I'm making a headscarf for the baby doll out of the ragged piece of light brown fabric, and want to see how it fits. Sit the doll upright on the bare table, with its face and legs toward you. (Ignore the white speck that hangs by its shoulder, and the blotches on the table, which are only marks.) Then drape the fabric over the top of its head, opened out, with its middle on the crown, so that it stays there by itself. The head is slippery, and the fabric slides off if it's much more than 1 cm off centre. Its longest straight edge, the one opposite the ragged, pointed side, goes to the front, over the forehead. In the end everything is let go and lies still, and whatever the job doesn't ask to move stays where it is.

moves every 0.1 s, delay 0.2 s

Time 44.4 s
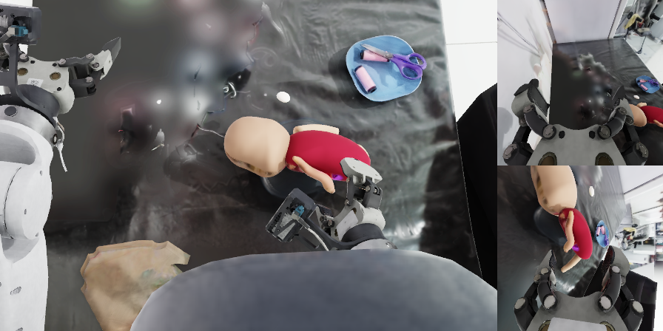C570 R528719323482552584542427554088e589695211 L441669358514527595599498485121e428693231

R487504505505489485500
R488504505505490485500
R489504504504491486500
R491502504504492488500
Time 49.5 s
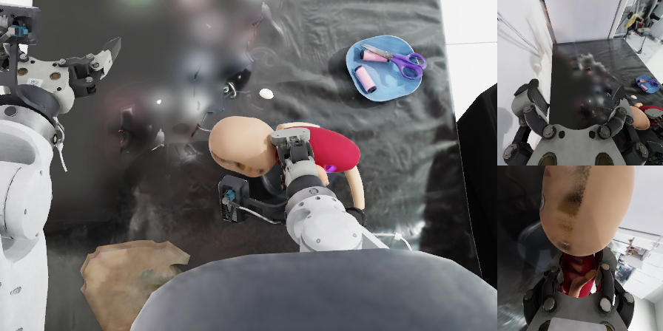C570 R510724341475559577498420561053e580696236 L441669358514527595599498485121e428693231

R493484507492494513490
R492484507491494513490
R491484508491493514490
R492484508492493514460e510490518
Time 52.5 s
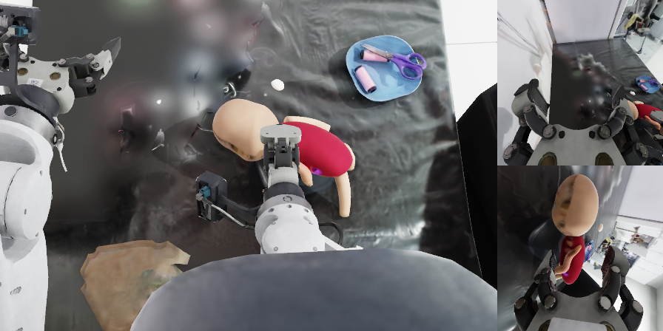C570 R508721336498558581500419558088e572696241 L441669358514527595599498485121e428693231

R500507496503504494500
R500507495503504494500e485505489
R500504496502503496500e487505488
R498505496
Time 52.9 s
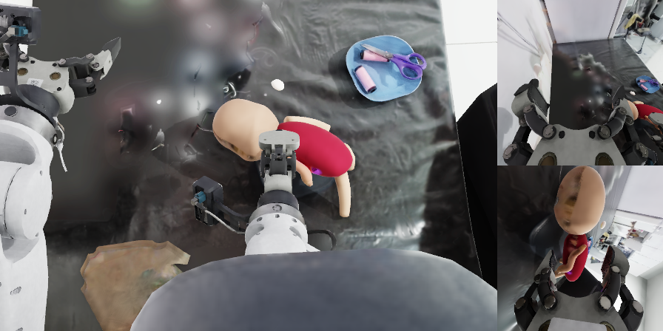C570 R509722335508553584496416554088e570696240 L441669358514527595599498485121e428693231

hold
hold
hold
R504507510500506496500
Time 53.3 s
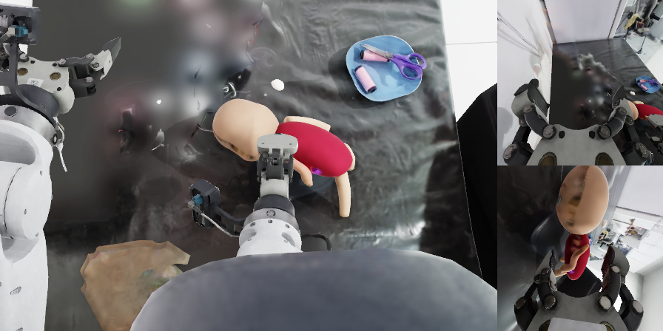C570 R509723334509554584496416554088e566697239 L441669358514527595599498485121e428693231

R506513519500510493500
R502508516500507495500
R501505513500504498500e482499501
R502506514e486500499
R503510511499502499500
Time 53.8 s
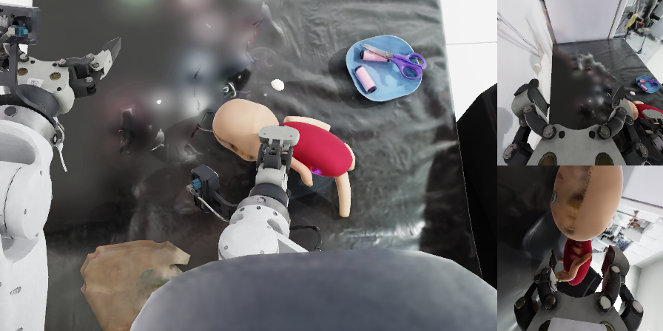C570 R511727341522552583496416554088e560696241 L441669358514527595599498485121e428693231

R502506506
R501503506
R501502507
R502503508e495500498
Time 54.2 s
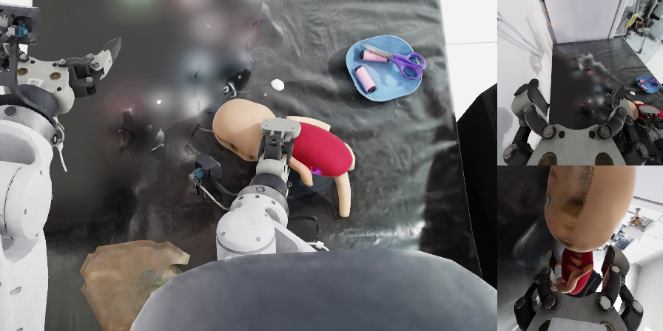C570 R512730344523553582496417555088e556696242 L441669358514527595599498485121e428693231

R501503507e494500497
R501505504
R502504505
R501502505
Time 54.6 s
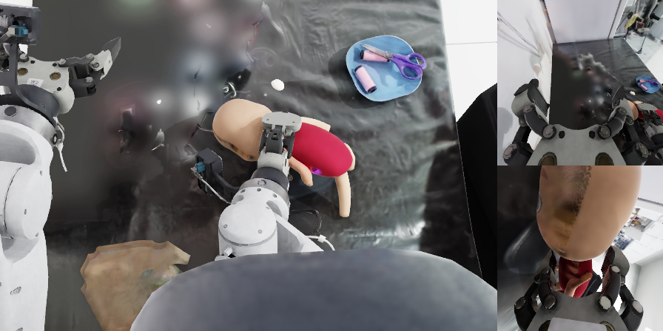C570 R512732346523553582496417555088e555696242 L441669358514527595599498485121e428693231

R500500503
hold
hold
hold
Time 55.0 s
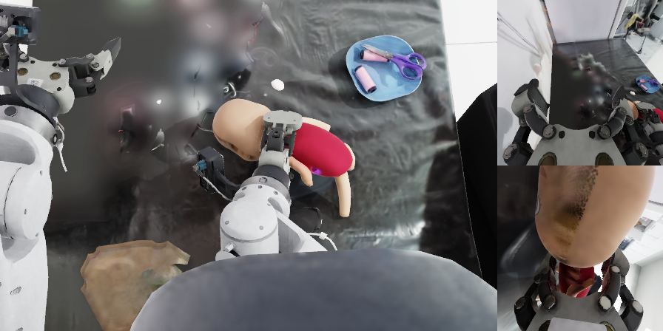C570 R513732347524553582496417555088e555696243 L441669358514527595599498485121e428693231

R500500501500500501460
R500500500500500500460
R500500500500500500460
R500502499500500500460
R500502499500500500460
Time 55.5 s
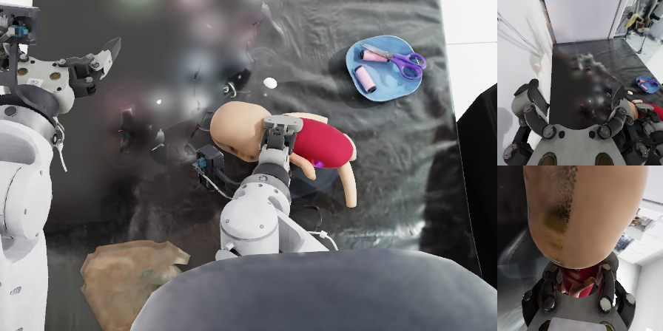C570 R513732348523553582496416555054e555695243 L441669358514527595599498485121e428693231

R500501499500500500460
R500501499500500500460
hold
hold
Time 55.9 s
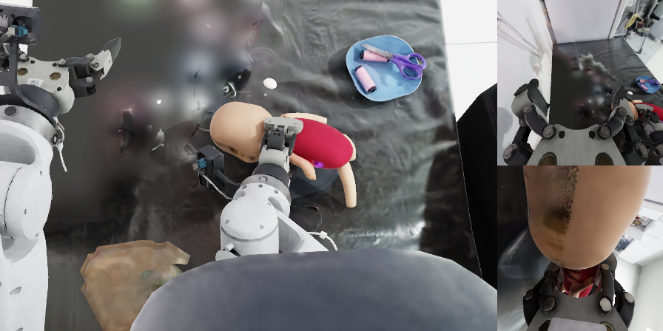C570 R513732348523552582496416554052e555696242 L441669358514527595599498485121e428693231

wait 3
R500496500502500499490
R499492500505500498490
R499488501506500498490
R500486502506500499490
R500488502505500500490
R500493502
